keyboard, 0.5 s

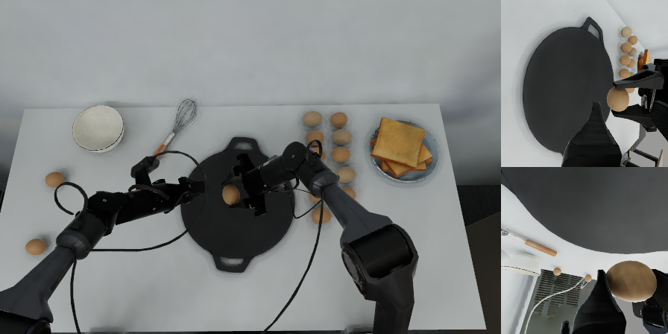R -57 884 276, -69 71 -11, 30 15 -94, 50. L -140 836 270, 66 64 39, 67 -74 7, 59. Camera 985, -1 93 36, 100 1 0

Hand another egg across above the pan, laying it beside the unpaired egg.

R> d97 f1 s12 i21 q17 l15 x5 L> a144 f3 w25 i12 e16 j26
